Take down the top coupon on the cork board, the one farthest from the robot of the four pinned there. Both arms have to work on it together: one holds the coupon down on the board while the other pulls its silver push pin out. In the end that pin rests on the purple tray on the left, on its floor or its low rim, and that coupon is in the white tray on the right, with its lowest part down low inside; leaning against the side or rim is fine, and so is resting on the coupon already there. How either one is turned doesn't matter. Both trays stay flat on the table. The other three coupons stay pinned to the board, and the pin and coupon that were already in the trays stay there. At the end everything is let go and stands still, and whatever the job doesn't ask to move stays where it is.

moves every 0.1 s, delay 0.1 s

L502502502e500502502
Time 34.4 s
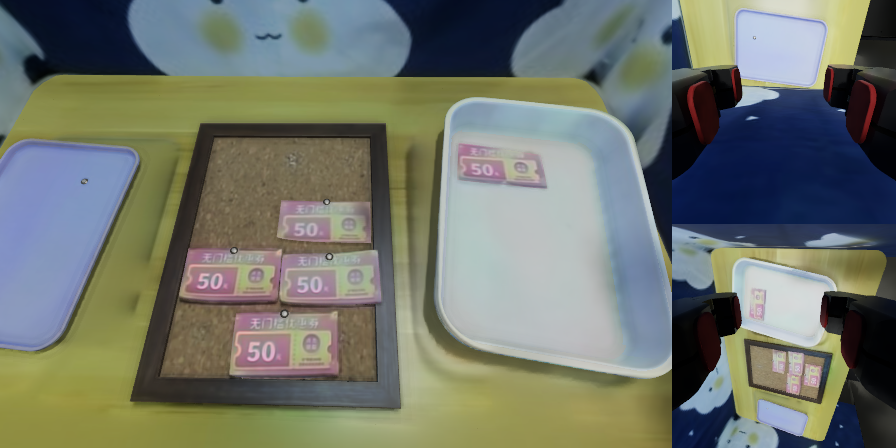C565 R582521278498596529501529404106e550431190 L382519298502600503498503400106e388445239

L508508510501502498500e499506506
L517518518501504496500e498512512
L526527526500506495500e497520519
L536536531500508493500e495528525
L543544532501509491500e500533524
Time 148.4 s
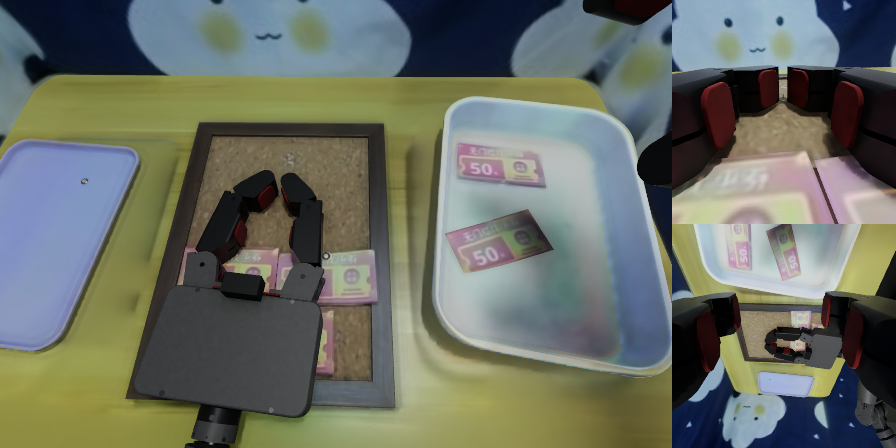C565 R550539296476597509496509400106e563435220 L479604319512505599599505488003e403571209

hold
hold
hold
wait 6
L500497500
L500494500
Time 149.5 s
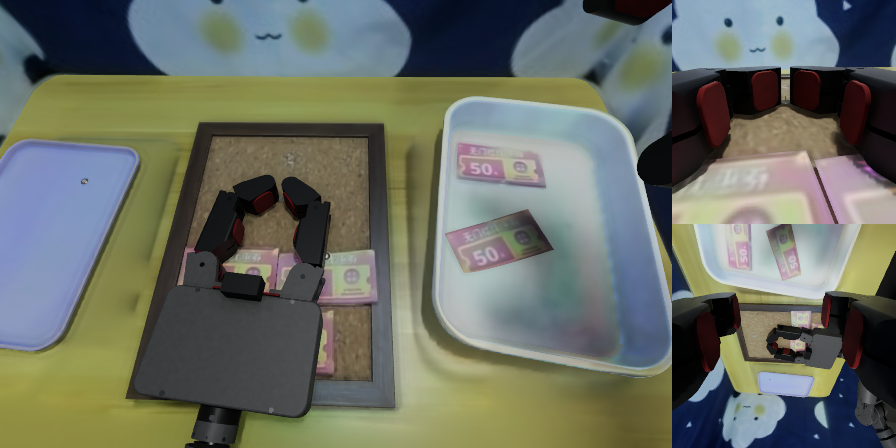C565 R550539296476597509496509400106e563435220 L480604318512506599599506488002e402571209

L499492500
L498491500
L494492499
L490494499499499500500
L484496499499497500500
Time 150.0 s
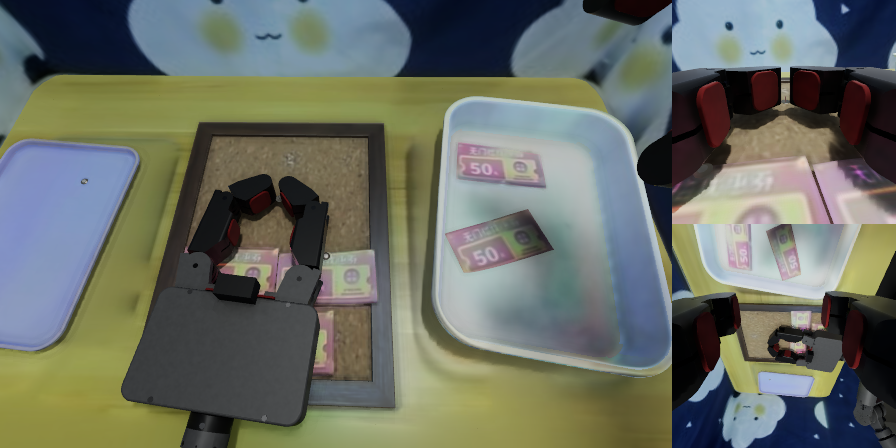C565 R550539296476597509496509400106e563435220 L478602317512507599599506488002e400571209

L478497499499495500500
L471498498499494500500
L466499498499493500500
L465500497499493500500
L465500497498493500500
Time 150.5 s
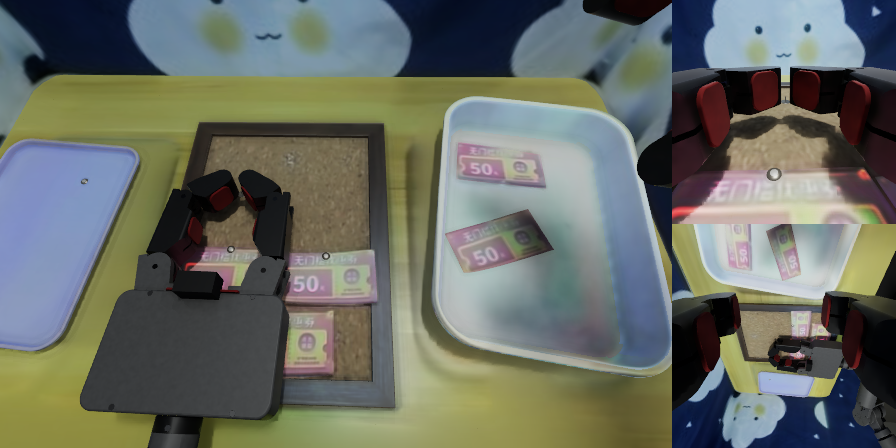C565 R550539296476597509496509400106e563435220 L464599317502508600600505498002e395573209

L465500497498493500500
L464500497499492500500
L465501497499492500500
L466501496499493500500
L465501496499493500500
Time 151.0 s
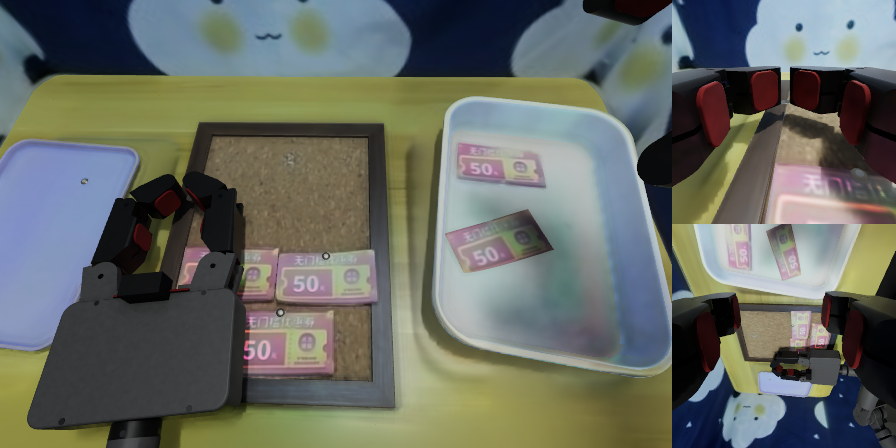C565 R550539296476597509496509400106e563435220 L446599316488510599599505511002e391574207

L465500496498493500500
L466500496498493499500
L465501497499493499500
L465502497499493500500
L465502496499493500500
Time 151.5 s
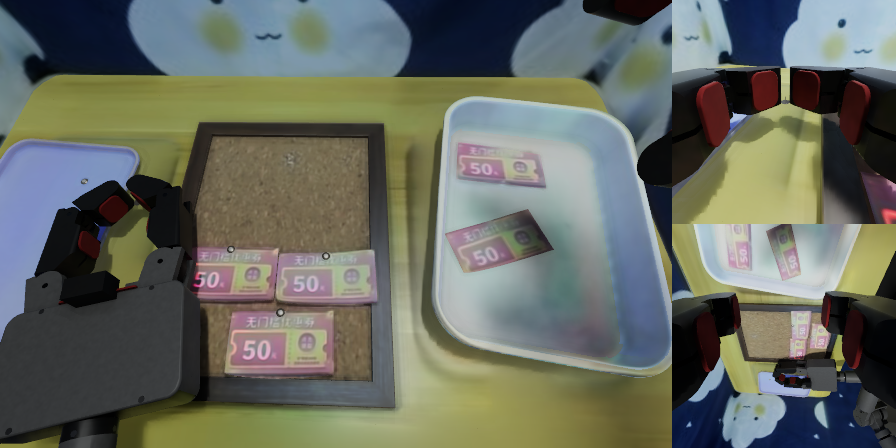C565 R550539296476597509496509400106e563435220 L427599314476513596597505524002e386575205

L466502496499494500500
L468502496499494500500
L473503497499495500500
L478504498499496500500
L483504498499497499500
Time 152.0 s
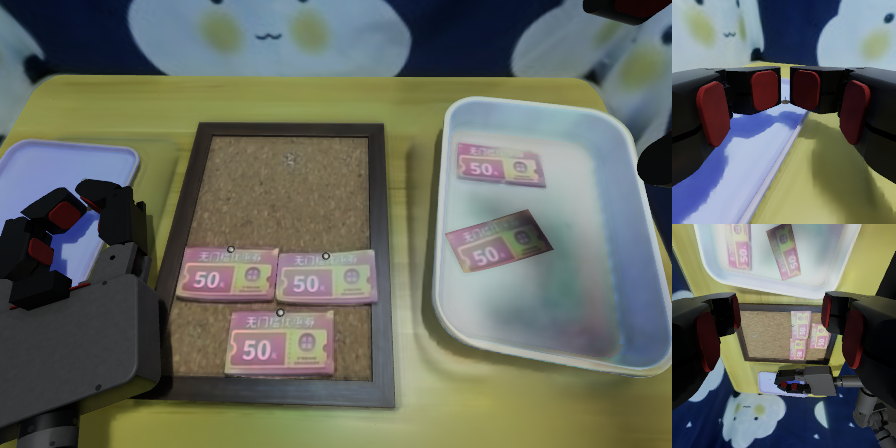C565 R550539296476597509496509400106e563435220 L411600312465514593594506534002e381575204

L488504499
L494503499
hold
hold
hold
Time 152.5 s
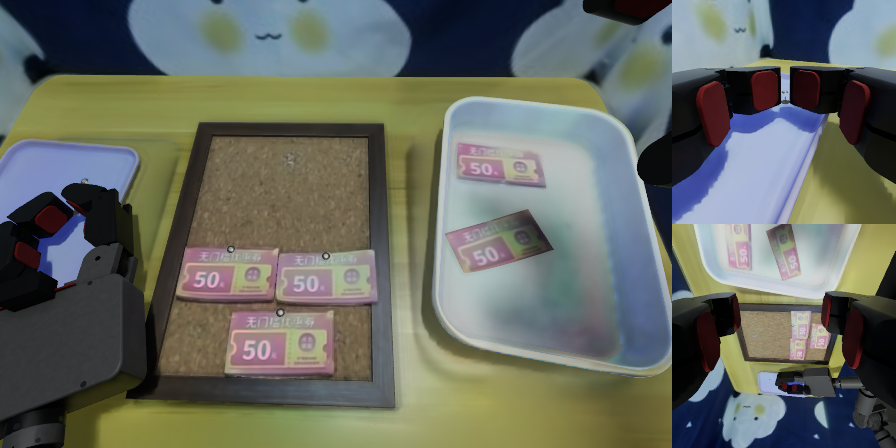C565 R550539296476597509496509400106e563435220 L406602312463515592593506536002e379575203

hold
L501500500500499500540
L500499500500499500540
L500498500500500500540
L500497500500500500540
L500493500500500500540
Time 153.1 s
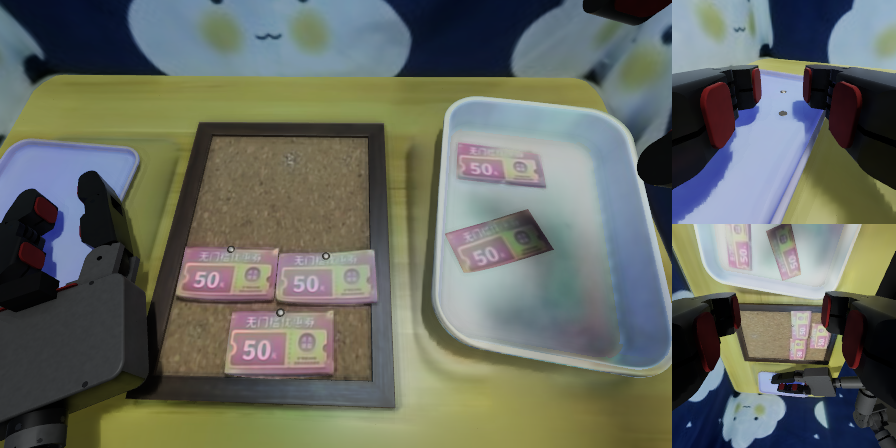C565 R550539296476597509496509400106e563435220 L407602312463516592593505536075e379575203

L500489500500500501526
L501483499500500501506
L501478497
L502476494
L503475492
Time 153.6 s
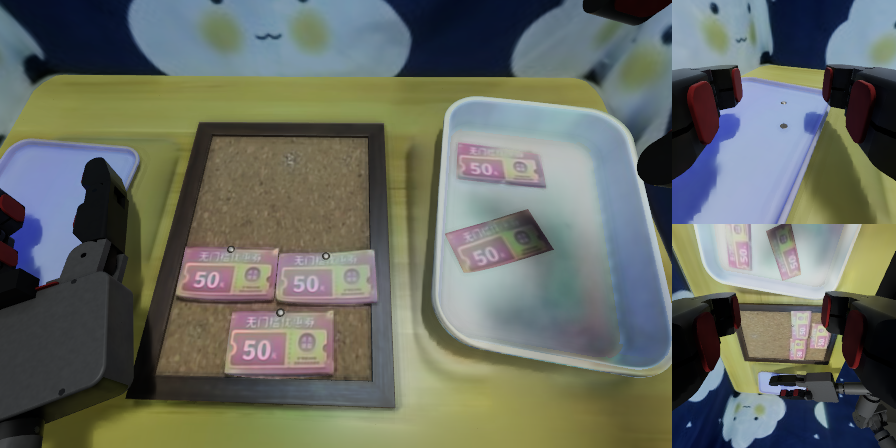C565 R550539296476597509496509400106e563435220 L407594310464516592593506536106e379575203

L503479491
L503483491
L502489493
L502494495
L502497498
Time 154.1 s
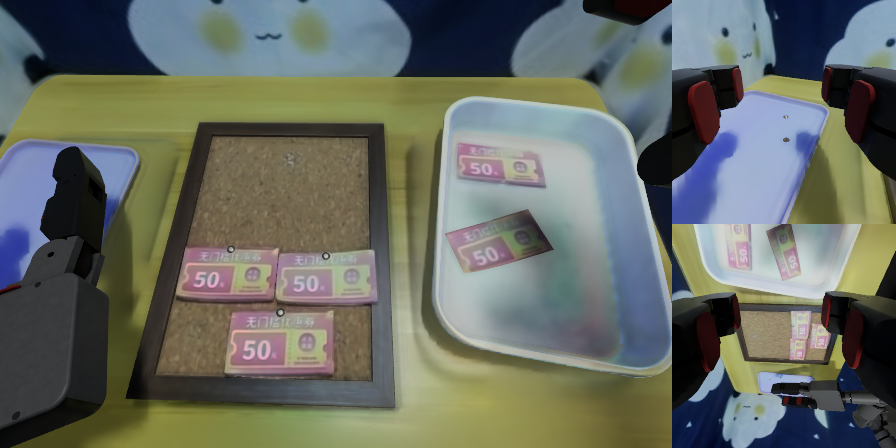C565 R550539296476597509496509400106e563435220 L408585306463516592593506536106e380575204

hold
hold
hold
hold
hold
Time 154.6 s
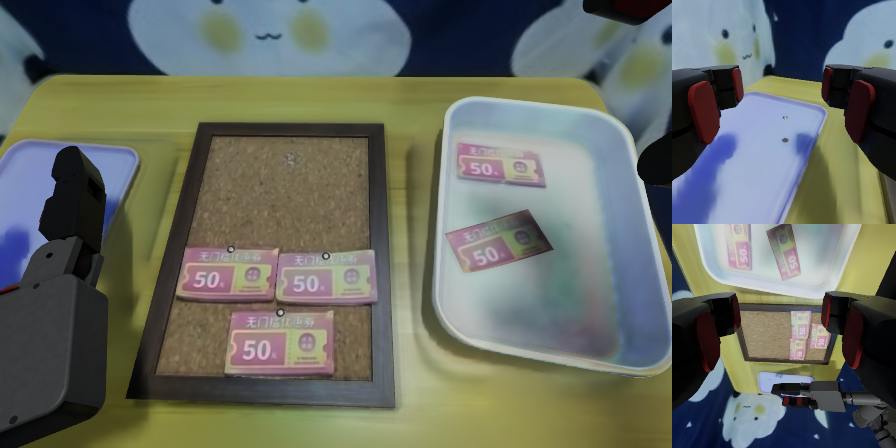C565 R550539296476597509496509400106e563435220 L408585306463516592593506536106e381575204

hold
hold
hold
hold
hold
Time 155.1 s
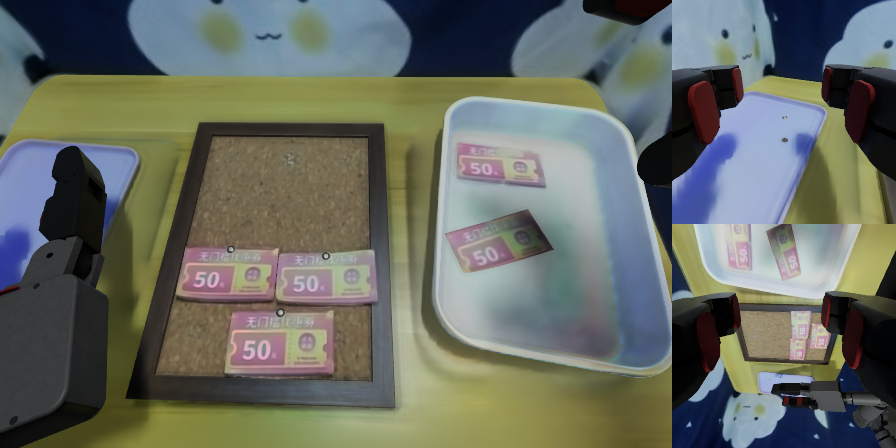C565 R550539296476597509496509400106e563435220 L409585306463516592593506536106e381575204

hold
hold
hold
hold
hold
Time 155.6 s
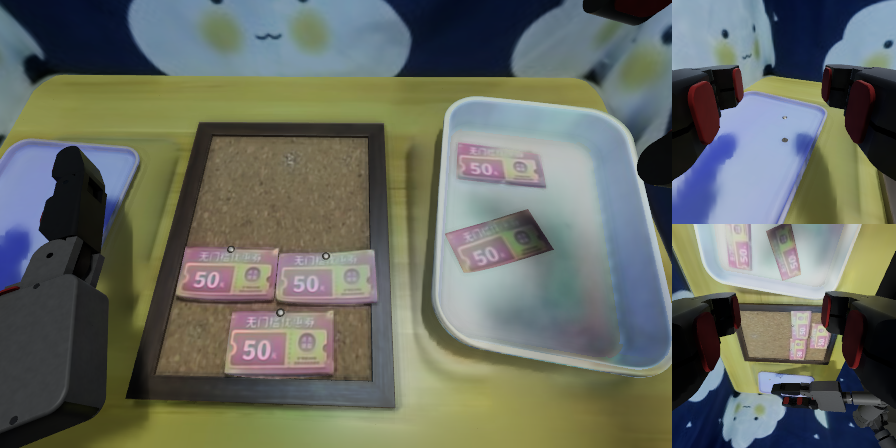C565 R550539296476597509496509400106e563435220 L409585306463516592593506536106e381575204

done
